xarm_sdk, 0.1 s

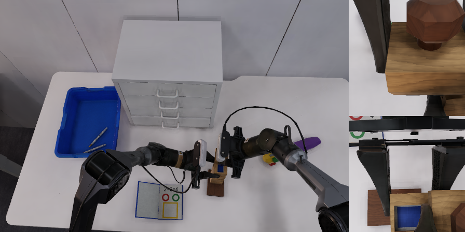R 289 -118 168, 10 49 -86, 99 -12 5, 46. L 259 -99 123, -9 -91 -40, -100 10 0, 46. Camera 1 7 1014, 46 4 -89, 2 -100 -4
right.set_servo_cartesian([289.1, -118.1, 168.4, 177.0, -30.1, 84.5])
right.set_gripper_position(391)
left.set_servo_cartesian([258.7, -99.1, 122.8, -179.7, -66.2, -95.9])
left.set_gripper_position(392)

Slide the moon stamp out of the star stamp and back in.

right.set_servo_cartesian([302.6, -118.2, 177.2, 173.7, -30.8, 85.0])
right.set_gripper_position(3)
left.set_gripper_position(0)
